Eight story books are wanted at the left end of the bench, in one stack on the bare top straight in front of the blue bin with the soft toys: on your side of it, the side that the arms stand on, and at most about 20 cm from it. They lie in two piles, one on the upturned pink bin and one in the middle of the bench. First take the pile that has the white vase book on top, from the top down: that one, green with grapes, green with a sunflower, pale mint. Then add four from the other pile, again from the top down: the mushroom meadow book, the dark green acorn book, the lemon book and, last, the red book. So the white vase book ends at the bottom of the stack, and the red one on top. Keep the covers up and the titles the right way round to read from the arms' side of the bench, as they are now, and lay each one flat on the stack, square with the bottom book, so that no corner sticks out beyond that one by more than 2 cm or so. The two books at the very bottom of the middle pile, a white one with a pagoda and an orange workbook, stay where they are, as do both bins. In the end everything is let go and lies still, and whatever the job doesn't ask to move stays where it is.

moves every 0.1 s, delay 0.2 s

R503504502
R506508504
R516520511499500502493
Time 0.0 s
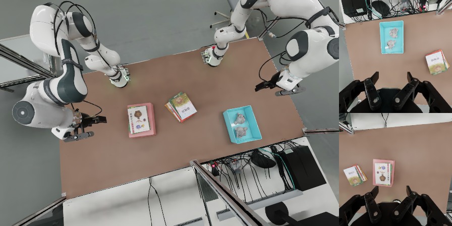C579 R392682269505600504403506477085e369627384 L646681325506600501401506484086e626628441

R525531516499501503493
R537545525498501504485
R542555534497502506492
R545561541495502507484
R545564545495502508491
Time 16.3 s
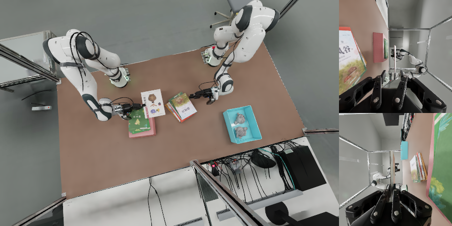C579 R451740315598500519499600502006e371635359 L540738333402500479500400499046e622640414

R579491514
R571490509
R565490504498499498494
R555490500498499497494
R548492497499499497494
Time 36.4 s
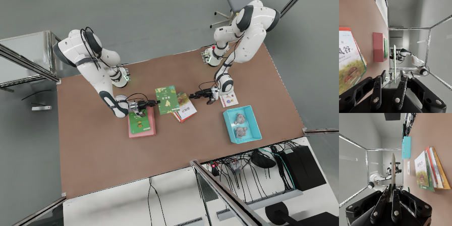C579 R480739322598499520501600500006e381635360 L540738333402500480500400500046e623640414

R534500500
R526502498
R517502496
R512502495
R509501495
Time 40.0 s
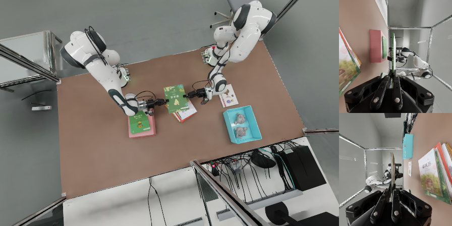C579 R496737324598500520500600500006e387637360 L527737333402500479500400499006e618640413

R494503502500499500526 L504504499499499500495
R488502500500499500517 L509502501
R477503496499499503514 L524500505
R466503493498499506500 L538500507498500499495
R463503489496498514500 L557504514499500498495
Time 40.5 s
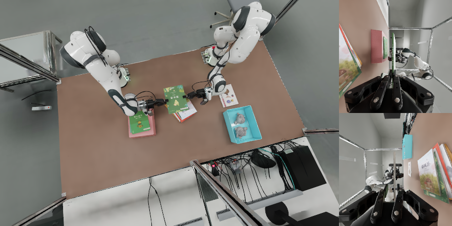C579 R495738323598500519500600501031e386636360 L527739332402501478500400498006e619641412

R465503487495498521500 L570506523499502497495
R471502485494497528500 L582508530499502495495
R477501486492497533500 L588508534500501494495
R480501484491497535500 L590507537500501493495
R484502483491497536500 L589507539500501493495
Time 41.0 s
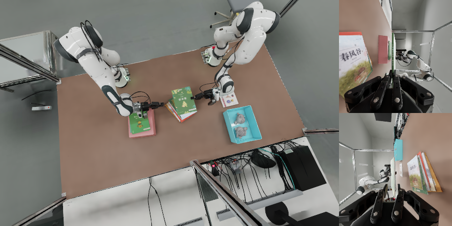C579 R484742316596521518479598497033e382633367 L548746332403506476495400497006e625641412

R487504481491497536500 L587507539500502493495
R488506479491497535500 L585507539500502493495
R488508477491497535500 L584508538500502493495
R488509475491497534500 L582508537500501493495
R489510474491497534500 L581508536500501493495
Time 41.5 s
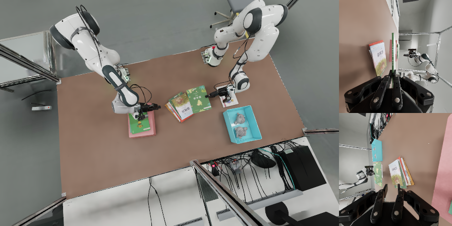C579 R476743309575564516437576487033e379628380 L582754339405517475484402494006e635640416

R489509473491498534500 L581508535501502494495
R490510472492498534500 L581509533501502494495
R492512471492498533500 L582510531500502494495
R493515470493498533500 L580514529501502495495
R492517471494497534500 L577517528501503496495
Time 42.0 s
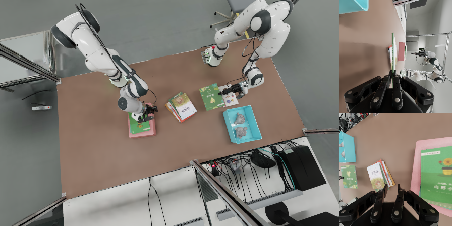C579 R468745301537593507410538480033e381628381 L615761348408529474472404491006e644640418

R490519472495498531500 L569519527501504497495
R488521473496498528500 L563520525501504498495
R483525478497498522500 L554520524500504500495
R479529482498498517500 L547519523500504502495
R475532487499498512500 L542518523500505503495
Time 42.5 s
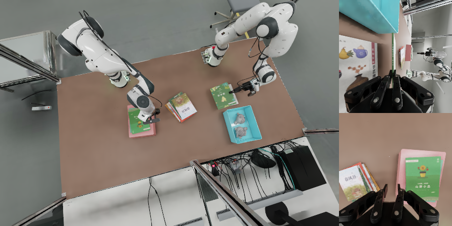C579 R463748294500600499403499477033e386631373 L644769354412538472464407489006e653645417

R472534492499499508500 L540517524500505503495
R472533496499499506500 L534514522500505503495
R473532498499498504500 L530511521500504503495
R478527499498498503500 L521505519500504503495
R483521498498497503500 L514501518500504502495
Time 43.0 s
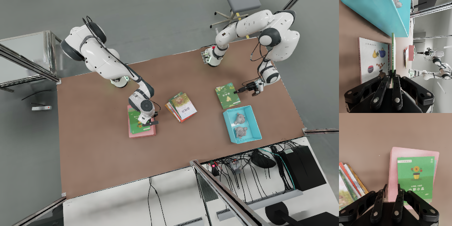C579 R454758292490599499403490478033e388633368 L660778358412538473464407489006e663654412

R489515496498497502500 L507496517500505502495
R492510495498497502500 L503493516500505502495
R494507494498497502500 L500491516500505502495
R494506494498497502500 L500490517500504503495
R494506494498497502500 L499491517500504503495
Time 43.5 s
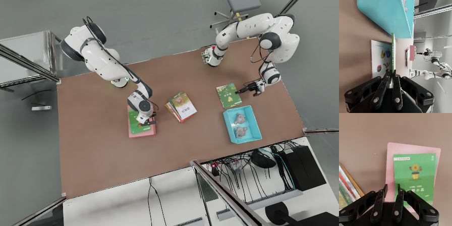C579 R451763293489599499403489478033e388633368 L665781358412538473464407489006e666658411

R494506495498497502500 L499491517500504503495
R495506496499498502500 L501493514500503502495
R497505497 L501495509
R500504498 L500496504
R501503498 L499498501
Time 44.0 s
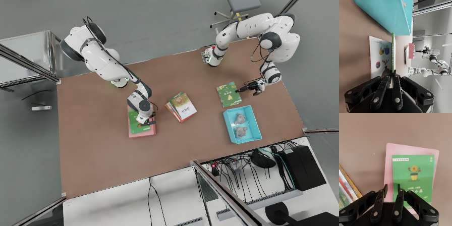C579 R449763292488599497404487477033e388633368 L664780362410536476466407490006e666658411

R502502499 L499498499
R502500499 L499499499
R502499499
R502499498
R502499498
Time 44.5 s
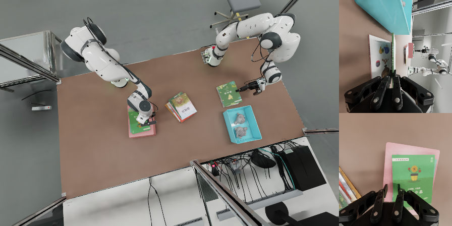C579 R449765291487599497404487476033e388634367 L665779363410535476466406490006e667658412

R501499499
R501499499
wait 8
R499501501 L499501500
R498502501 L499502499
R496505502 L499505498500498500495
R494508502 L498507496500497500495
R493510502500499500500 L499510495500496500495
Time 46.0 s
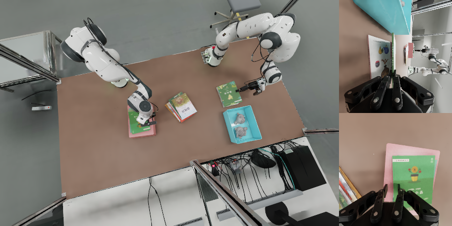C579 R449765291488599497404487476033e388634366 L664779362410535476466406491006e667658412

R492511503 L498512494500495500495
R493511503 L499513494500495499514
R495511503 L499513494500495499500
R496509502 L499511493500496498516
R497507502 L499511493501496497505
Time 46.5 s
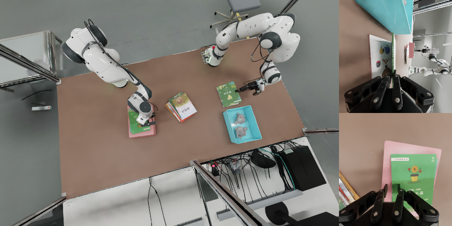C579 R448767291486599498404486476033e389635365 L664781362410537476465407490011e666658412

R497505501 L498511493501496495518
R497504501 L496511493502496494517
R497503501 L496513493503496490524
R496502502 L497514494503496487513
R495500501 L501514496504495485507
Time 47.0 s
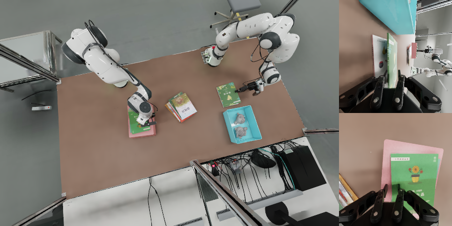C579 R448769291487599498404487476033e389635365 L664784362412541477460409489035e665657411

R493498500 L506513499504495486500
R490499500 L514508503504495490500
R487499499 L521505505503495494500
R485499499 L526502507502495497500
R483498499 L528500509502496498500
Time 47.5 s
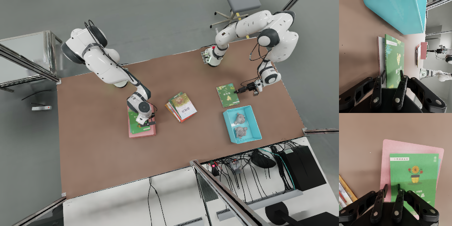C579 R447770291488599497404487476033e388635365 L666788361420555478446417487045e661653412

R482498499 L525489507502497499500
R482499500 L522478505
R481498500 L512466502
R481498500501497501500 L505458500
R480498499501497501500 L487458496501499503500
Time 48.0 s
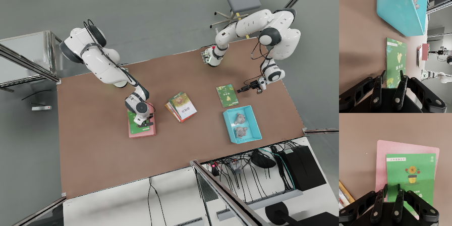C579 R443770290488599497403487478033e387634365 L673785364422558476444418485045e661651414

R480498499501497501500 L470462494501499505500
R480498499501497500500 L448470492500499508500
R481498499501497500500 L431476489500500509500
R481498500 L421479485500499510500
R481498500 L418479481499498510500
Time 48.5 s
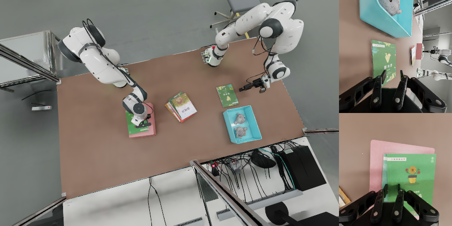C579 R438770288487599497403487478033e386634366 L666771362418553477448415487045e656644420

R482498500 L419479480499497510500
R482498500 L421480480499496510500
R486496501 L423480480499496510500
R489494502 L424481480500496509500
R491486503501497499500 L425481480500496509500
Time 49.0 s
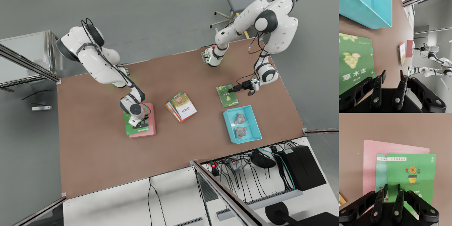C579 R433770287487599497403487478033e384633367 L634763355411541480460409492045e647639422

R492478503501497497500 L425481479500496509500
R484475501504498489505 L425482479500496509500
R476474500506498480505 L426482479500496509500
R466477497508499471510 L426482478500496509500
R459480495508499466505 L426482478500497509500
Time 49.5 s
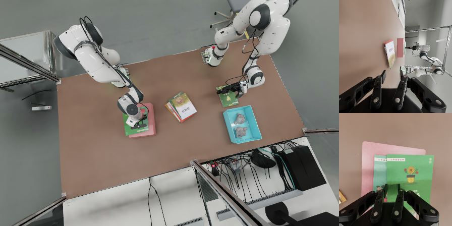C579 R430767286492600498403492476035e382632369 L604754349406527481473404495045e639636423

R457483494508499464510 L426482477500497508500
R460484494507499463505 L427482477500497508500
R465484495508498462509 L427483476500497509500
R470482493508498461505 L427483475500497509500
R475482488508498459508 L431485474500497509500
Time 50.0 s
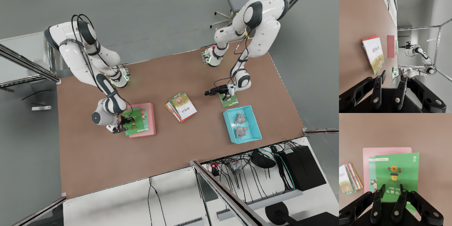C579 R411762283532594509408533479048e373630372 L573746343403515482485401498045e632636421

R477484481508498458505 L435487472500497508500
R481494477507498458507 L446492472500497508500
R483503474507499458500 L455497472500497507500
R488515473506499458500 L469502474501496505500
R492523473506499458500 L480505475501496504500
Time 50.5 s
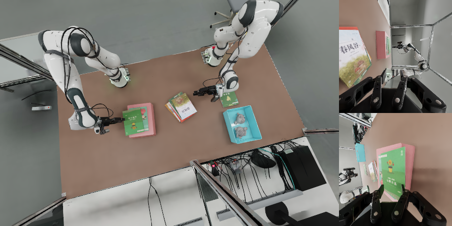C579 R396758285570568520433573487057e364634361 L547737340402504483496400501045e625636419

R496525474504499462500 L489507478501496503500
R499524474503500466500 L495508480501496502500
R503515475500500473500 L498508481501495502500
R506504476498501479500 L498507482501495502500
R508493477496501485500 L498507483501495501500
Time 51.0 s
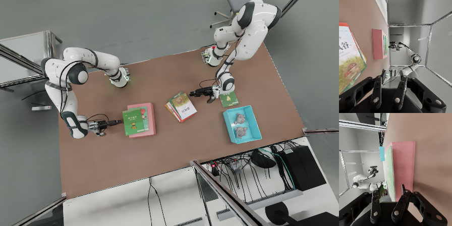C579 R389769283591531526468595499059e353653336 L541736338401501484499400501045e624638416

R509485479495501489500 L498507483501496501500
R509482480494502492500 L498507486501497501500
R508482482494502493500 L498506490
R508484484494502493500 L499504494
R508484485495502493500 L499502498
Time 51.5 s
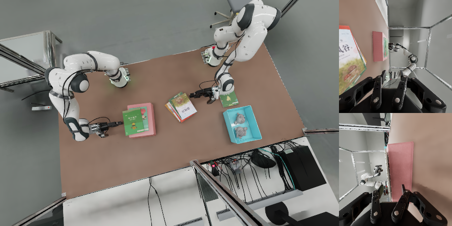C579 R389773281594522527477597500059e348663330 L541737334402500481500400500045e624639415

R506487488496502494500
R504493492497501496500 L500498501
R501497497498501498500 L501498502
L501498502
L501498502
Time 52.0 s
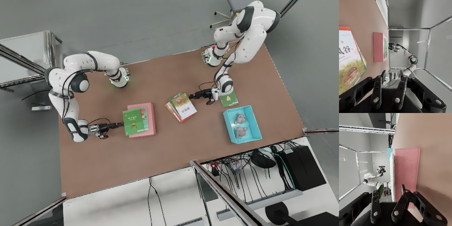C579 R391769277595518525483598496059e348663330 L540739333402500480500400499045e624641413

L501498502
R501502501 L501498502
R501502501 L501498502
L501498502
L501498502
L501498502
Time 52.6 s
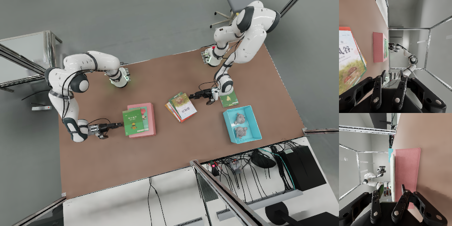C579 R391769277595517525483598496059e348663330 L540739333402500480500400500045e624641413

L501499502
L501500503
L501500503
L501501503
L501500502
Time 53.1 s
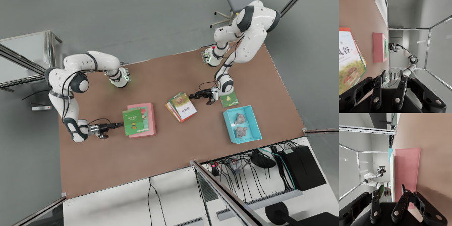C579 R391769277595517525483599496059e348663330 L540738333402500480500400500045e624640413

R503500501
R506500502
R514499504500501500500
R522499507
R528500510500502501500
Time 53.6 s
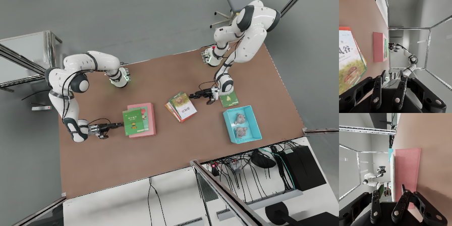C579 R391769277596517524484599496059e348663329 L540738333402500480500400500045e624640413

R531500512500503502500
R525495511500503503500
R518490510499502504500
R507486507499501504486
R500485504499501504486
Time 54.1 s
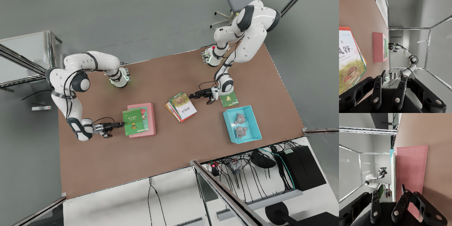C579 R400769279596514523486599497059e350662330 L540738333402500480500400500045e624640414

R495487503499501504469
R493489503500501503482
R492493503501501503469
R493494504501501503483
R495491505502500502475
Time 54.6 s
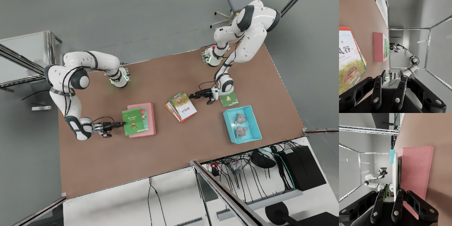C579 R400765279596515522485599495029e352658332 L540738333402500480500400500045e624640414

R496487505502500501487
R498473506502500499486
R499460507503500497494
R505449516503500495494
R512443525504501494494
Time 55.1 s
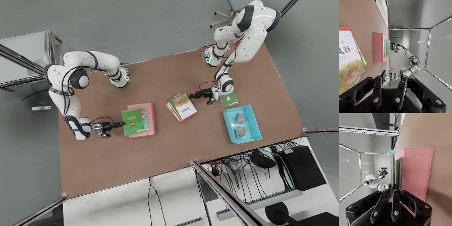C579 R399763278597514521486599495006e351657333 L540738333402500480500400500045e624640414

R525446543505501494494
R535451557505502494494
R547457568505502494494
R554462574504502495494
R564470568502502497494
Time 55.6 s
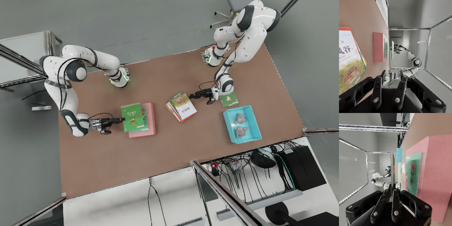C579 R405748288597505522495600497006e354648341 L540738333402500480500400499045e624640414

R571477560501502499494
R580486547
R586491538
R588495532499500503494
R588496529499499503494
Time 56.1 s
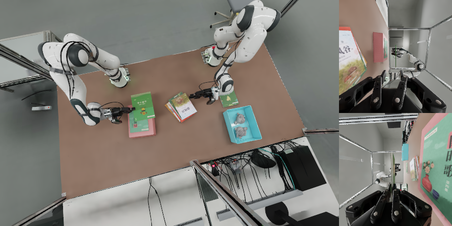C579 R430739308598497520503600501006e362638353 L540738333402500480500400499045e624640414

R587496527499499503494
R586496525
R581496523
R577496522
R568495517
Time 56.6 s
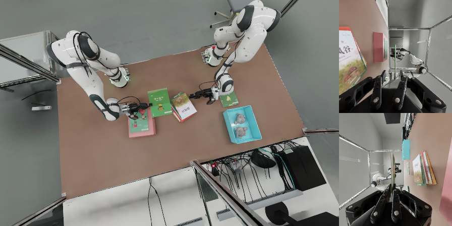C579 R465739317598498520501600502006e374636357 L540738333402500480500400499045e624640414

R561495513
R550495508
R543497505
R532499502
R525500500
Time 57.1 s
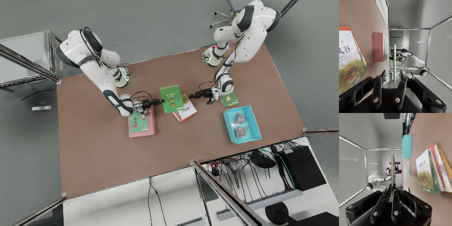C579 R489738324598500520500600501006e382636360 L540738333402500480500400499045e624640414

R516500498
R511499497
R509498497
R508498498
R508498499
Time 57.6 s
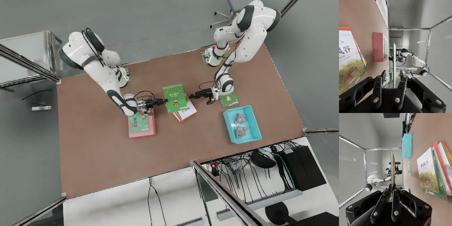C579 R494739325598500520500600501006e384637359 L540738333402500480500400499045e624640414

R507498500
R505499500
R503500500
hold
hold
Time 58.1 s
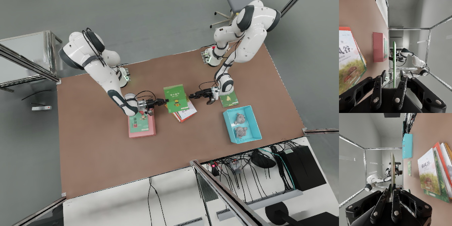C579 R496738324598500520500600500006e385637359 L540738333402500480500400500045e624640414

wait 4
L496500500
L492500500
L482500499
L471500497500499500500
L463501495500498500492
L459503492500497499492
L464505491500497499487
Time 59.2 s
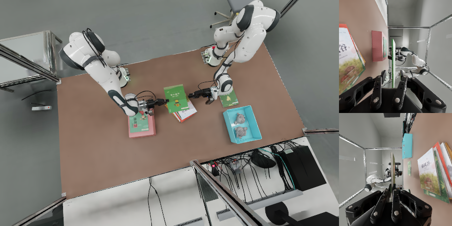C579 R496738324598500520500600501006e385637358 L537737334402499481501400500045e623640414

L471507490500497499495
L482508489500496499484
L489509489500496499488
L493510489500496500474
L493508490500497500484
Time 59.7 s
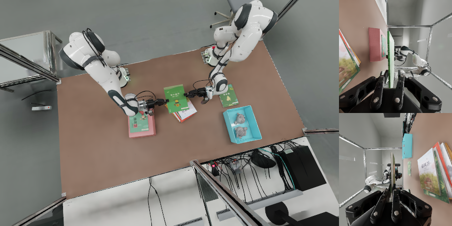C579 R496738324598500520500600501006e385637358 L528736335402500482500400500027e620640414

L494507490500497500480
R498502501 L494504491499497501494
R499502502500500501515 L495503492499497501495
R499502503500500500515 L496503493499497501495
R492502501500500500526 L500503494499497501495
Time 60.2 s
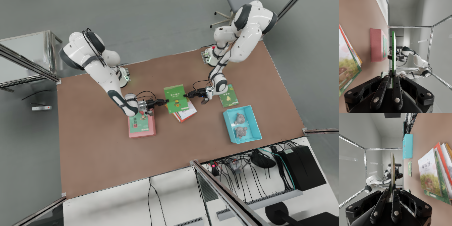C579 R496738323598500520500600500006e385637358 L528737334402501481499400499006e620640413

R486502500500500500516 L504503495
R474503496499500504513 L519504499
R465503492498499507500 L533505502499498500495
R462503490497499515500 L552509508499498498495
R464502488496498522500 L565510515499499497495
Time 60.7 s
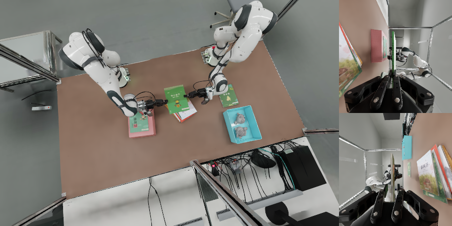C579 R494739322598501518499600501032e384636359 L530738333402501479499400498006e620640413

R469501487496498530500 L577512521500499495495
R474499487495498535500 L583512524500499494495
R477499485494499537500 L585512526500499493495
R481499483494499537500 L585512527500499493495
R483501482494499537500 L583512527500499493495
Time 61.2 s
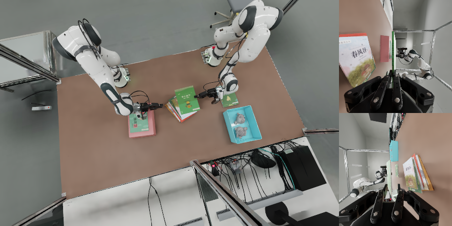C579 R482744313594531517469595496033e381632368 L555746335403508477493400496006e628639414

R484504480494500536500 L582512526500498493495
R485506477494501536500 L581513525500498493495
R485507476494501536500 L581513525500499493495
R486506475494501535500 L580513525500499493495
R486506474494501535500 L580513523500499493495
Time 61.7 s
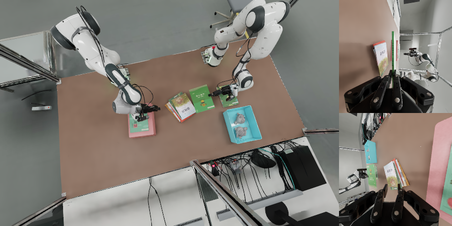C579 R474746306568572513428569489033e380628380 L589754342405519475482402493006e637638418

R487507472494502534500 L581514519500499493495
R488510470494502534500 L581515517500500493495
R489512470495502534500 L579518516500501494495
R488514470496502534500 L577521515500501494495
R485516471497502531500 L570524514500501496495
